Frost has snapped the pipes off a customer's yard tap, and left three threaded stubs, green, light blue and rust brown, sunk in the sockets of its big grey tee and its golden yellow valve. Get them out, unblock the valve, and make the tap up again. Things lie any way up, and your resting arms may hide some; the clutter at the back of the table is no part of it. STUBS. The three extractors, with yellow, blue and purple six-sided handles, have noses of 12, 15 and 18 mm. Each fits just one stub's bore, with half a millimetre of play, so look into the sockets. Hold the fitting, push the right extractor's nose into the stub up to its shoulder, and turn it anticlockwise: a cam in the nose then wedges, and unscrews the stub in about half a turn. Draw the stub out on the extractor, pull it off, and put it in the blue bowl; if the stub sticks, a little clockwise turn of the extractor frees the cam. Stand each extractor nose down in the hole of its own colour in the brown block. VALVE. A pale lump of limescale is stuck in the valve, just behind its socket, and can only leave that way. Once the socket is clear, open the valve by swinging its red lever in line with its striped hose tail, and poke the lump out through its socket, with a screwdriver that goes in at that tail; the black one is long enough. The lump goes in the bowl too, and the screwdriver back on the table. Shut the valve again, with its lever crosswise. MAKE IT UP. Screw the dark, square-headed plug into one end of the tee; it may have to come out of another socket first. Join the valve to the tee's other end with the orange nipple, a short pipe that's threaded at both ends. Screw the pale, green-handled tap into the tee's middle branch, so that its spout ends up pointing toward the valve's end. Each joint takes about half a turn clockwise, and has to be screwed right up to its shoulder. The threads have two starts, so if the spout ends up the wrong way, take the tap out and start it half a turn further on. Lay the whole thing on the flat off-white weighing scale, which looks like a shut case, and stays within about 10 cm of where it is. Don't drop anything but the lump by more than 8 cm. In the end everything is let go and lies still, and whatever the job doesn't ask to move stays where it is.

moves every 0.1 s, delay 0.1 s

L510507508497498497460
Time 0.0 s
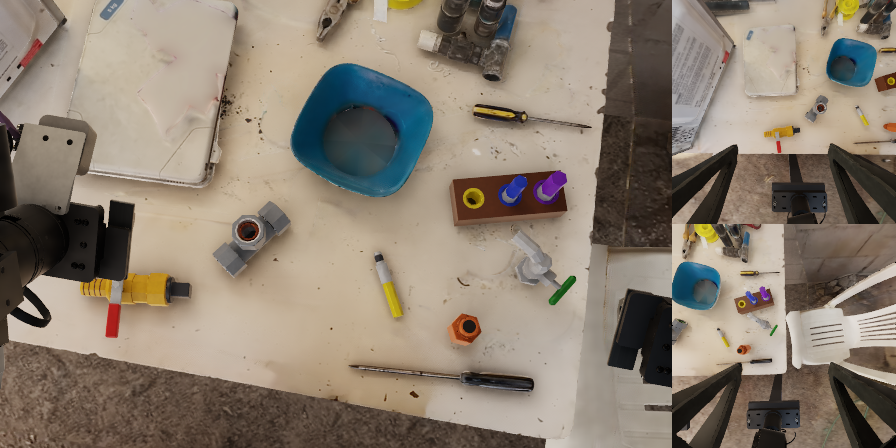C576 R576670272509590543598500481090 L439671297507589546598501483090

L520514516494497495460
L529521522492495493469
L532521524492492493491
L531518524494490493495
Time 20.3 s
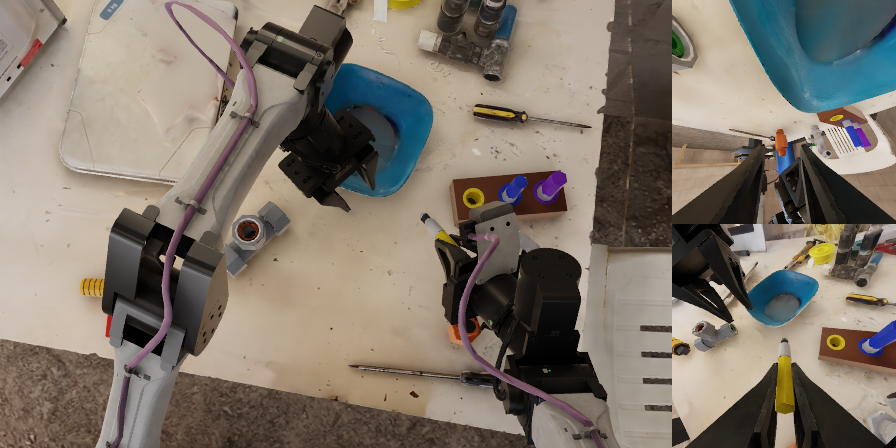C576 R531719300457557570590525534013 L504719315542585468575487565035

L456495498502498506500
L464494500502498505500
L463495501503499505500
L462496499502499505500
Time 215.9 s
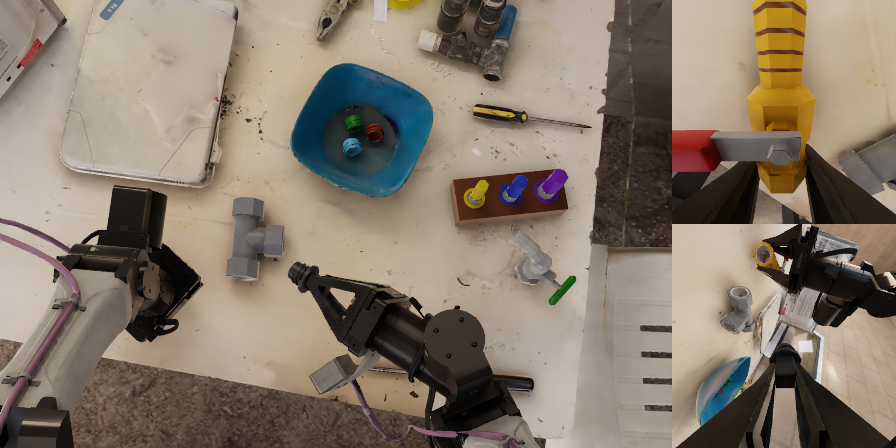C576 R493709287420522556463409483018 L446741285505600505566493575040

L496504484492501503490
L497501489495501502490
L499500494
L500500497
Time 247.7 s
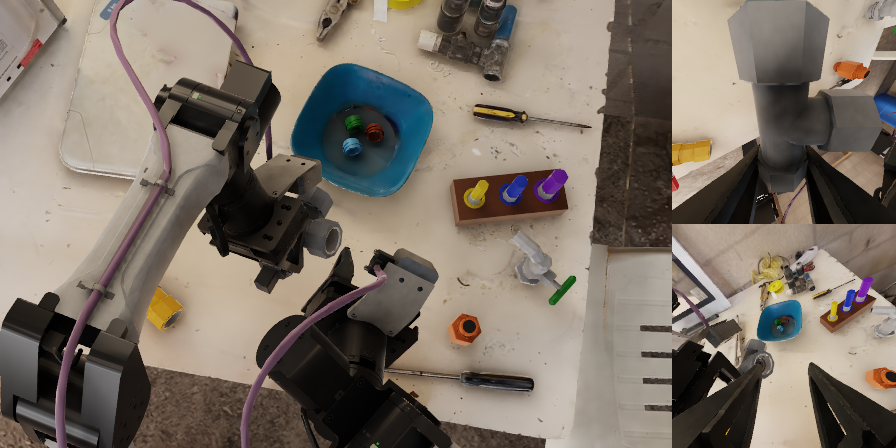C576 R508696290513556582588532464048 L484709291530588464583457464040

R518519510481487477500 L491513499504513501490
R519520509481486478500 L492513498503513501490
R520520509480486479500 L493513498503514501490
R519521508479485480500 L494514498503514501490
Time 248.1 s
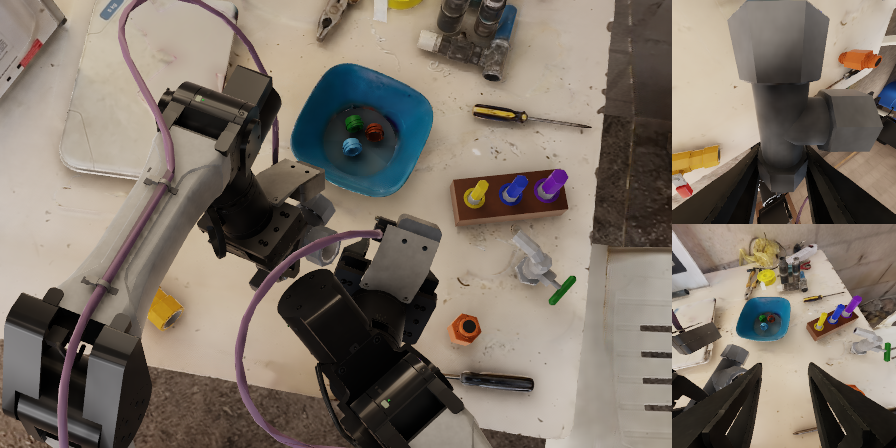C576 R514698295518564574595509469048 L483711291528589463578457455040

R519520507479484481500 L494514498503515500490
R519520506479484483500 L494514497503515500490
R520520504478484484500 L495514497503515500490
R520520504478484485500 L495514496503515500490
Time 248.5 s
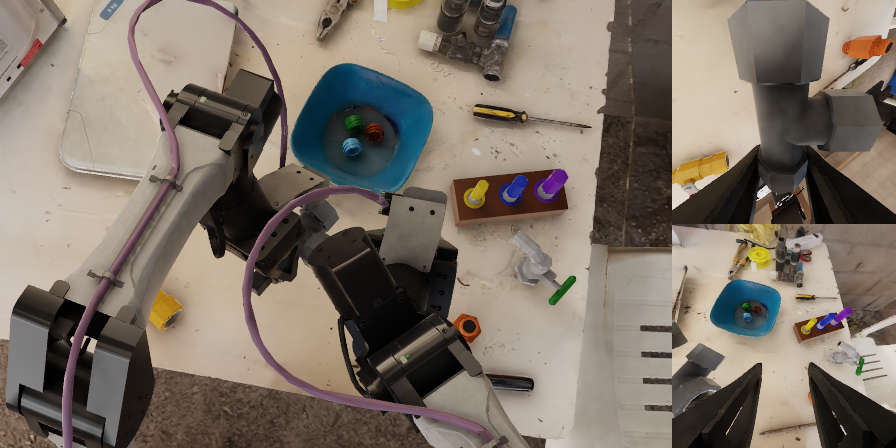C576 R521701298522573565597488481048 L483714291526589462572456447040

R520520502478483487500 L495514496503515500490
R520520500479484489500 L495514496502514500490
R520519499478483490500 L495514497502515500490
R520518500478482491500 L496515497502515500490
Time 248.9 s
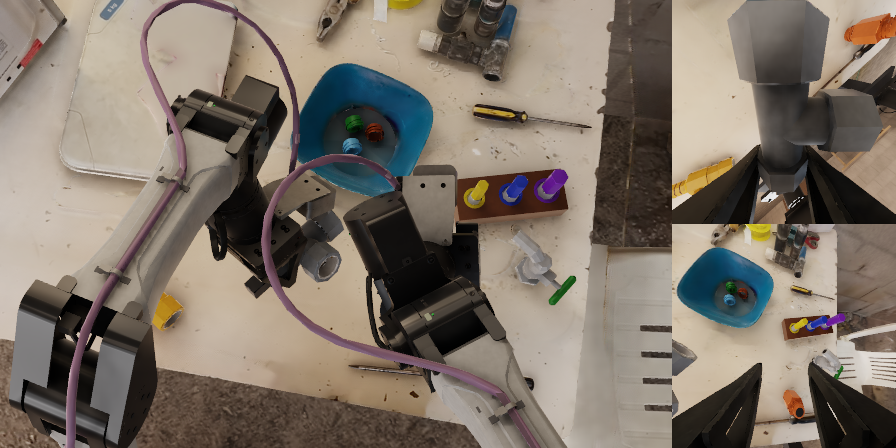C576 R529704300524580555596474496048 L483717290524589461565455438040

R522518499477481492500 L495516496502516500490
R524519497476480493500 L495517496502517499490
R525519495475479495500 L494518496502517499490
R525519494474478496500 L494518496502517499490
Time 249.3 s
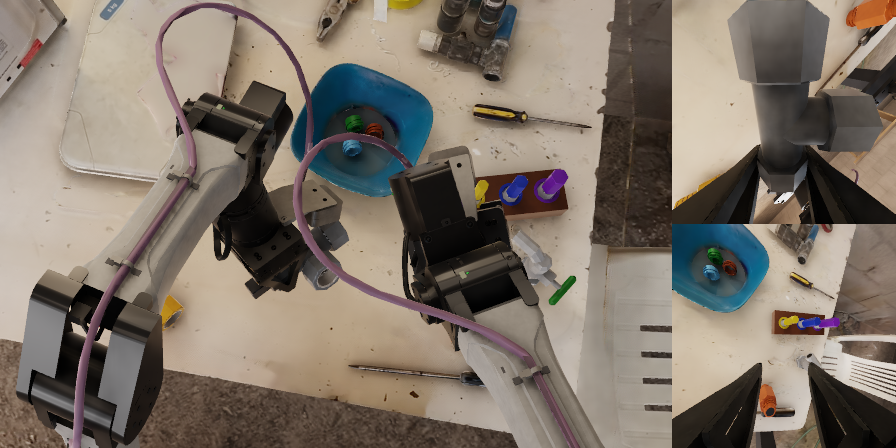C576 R537706302524587543593467515048 L483720289522589460556455431040

R525518492474477499500 L493519496502517499490
R524518489475477500500 L493518496502517499490
R524517487476477503500 L493519496502517499490
R523516485476477504500 L492519496502517499490
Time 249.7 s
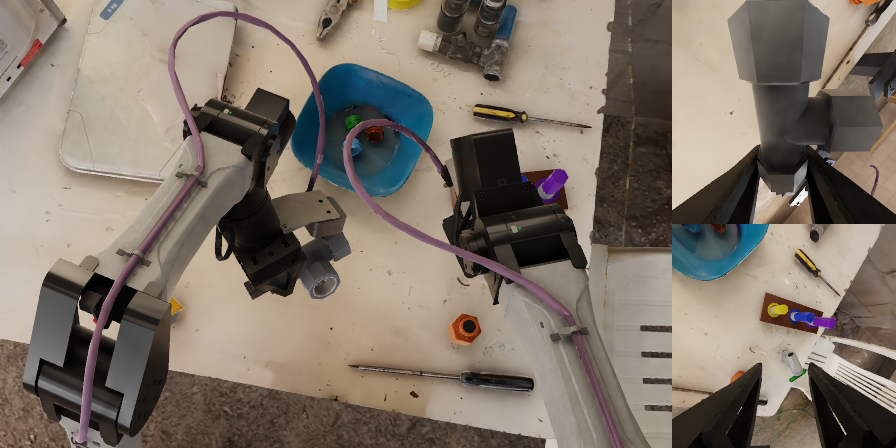C576 R547709303521593529588469537048 L482725289520589458545454423040

R521515485477477506500 L492518495501517499490
R517514484479479508500 L492516495501516499490
R509513484483483507500 L492513495501513500490
R505513484485485508500 L492511495500512501490
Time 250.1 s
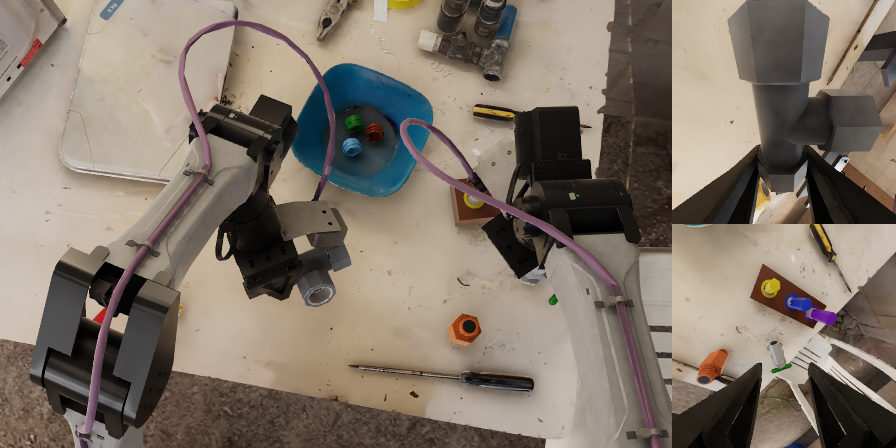C576 R556710301515597517580478555048 L482729289517589457534454418040

R504513484486488508500 L492510495500510501490
R504513486487490508500 L493509494499510501490
R504513487488491508500 L493509494499509502490
R503512487489492508500 L492508494499508502490
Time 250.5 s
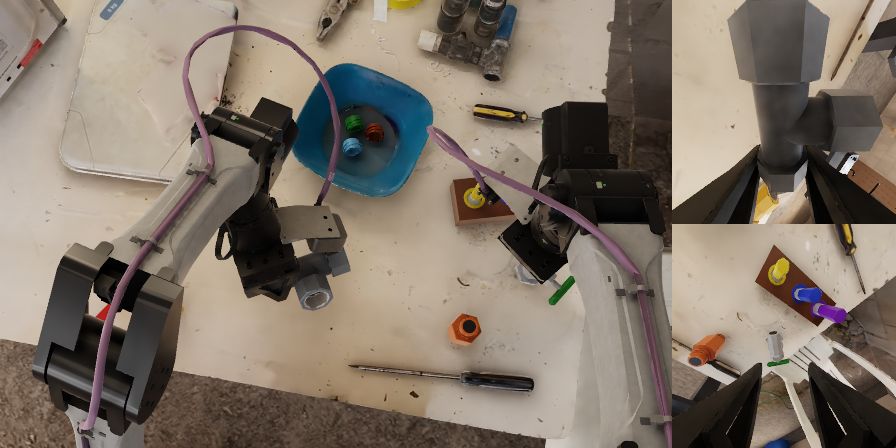C576 R559711299510599511574485565048 L481731289516589457528454416040

R502512487489493508500 L492508494499508502490
R502512487489494508500 L492508493499508502490
R500511488490495507500 L492507493499507502490
R498510489491496506500 L493506493499506503490
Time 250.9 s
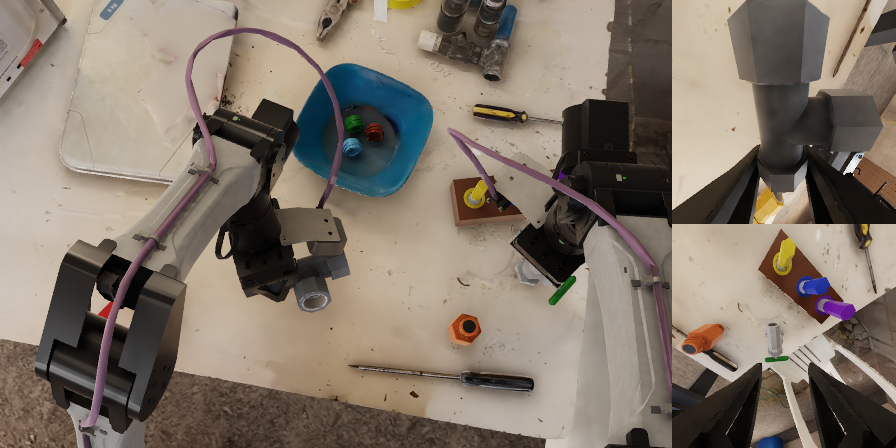C576 R562713298507600506571491570048 L481732289515589457524454414040

R496509490493497506500 L493505493498505503490
R495508491494498506500 L493504494498504503490
R495508492494499505500 L493504493498504503490
R496508492494500505500 L494503494498503503490
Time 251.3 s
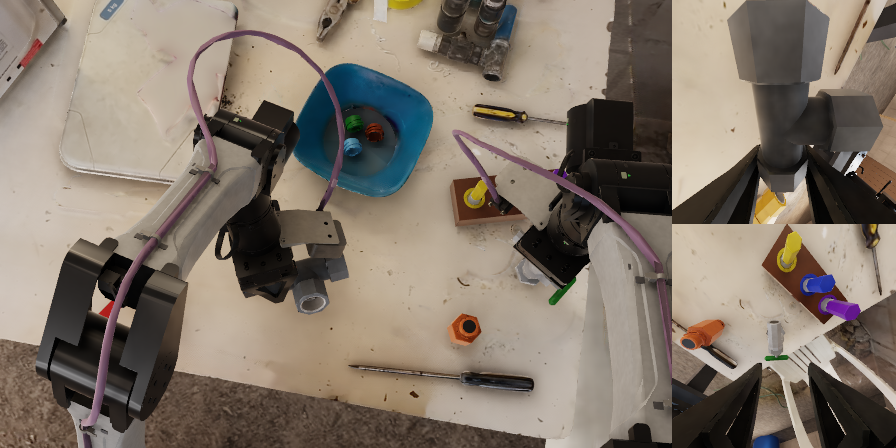C576 R562713297506600505569493572048 L480732289514589457522455414040

R497508493494500504500 L496502495499502502490
R498505495496500503500 L498500497
R498501497 L499499497
R499499499 L499499499
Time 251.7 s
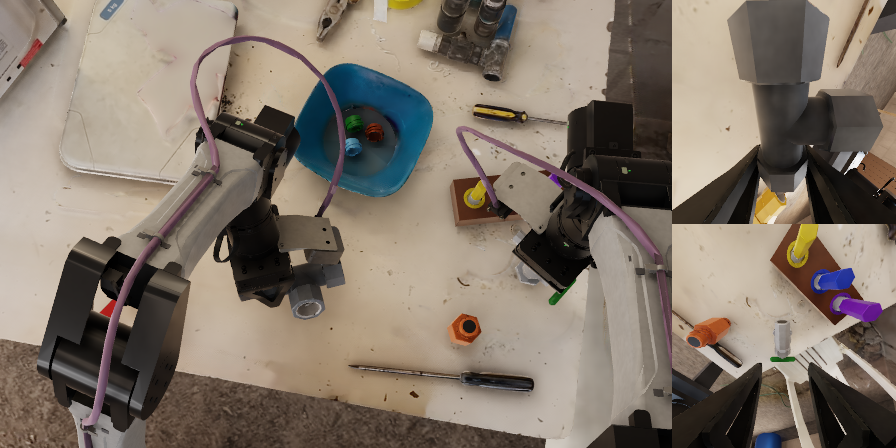C576 R561715295502600499569499573048 L479733287511589456521454413040

hold
hold
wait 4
R501506499500501500493
R503513498500501500493
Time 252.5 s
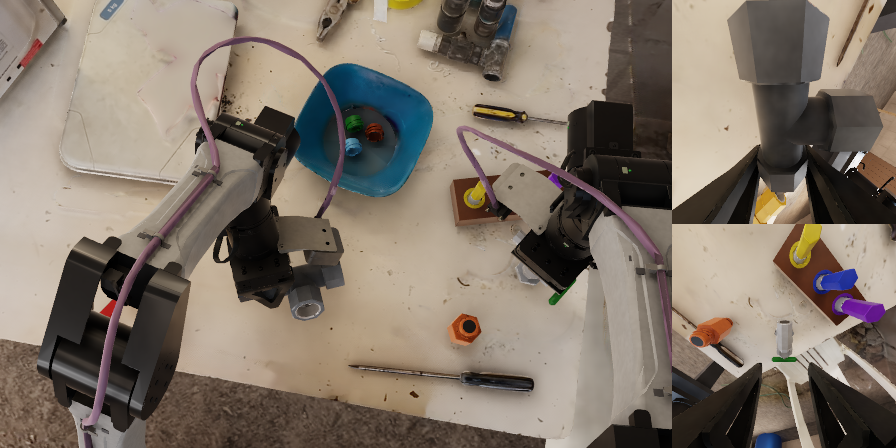C576 R561715295501600499569500573046 L479733287511589455521454414040

R503521498
R502526497
R501522499
R500520501
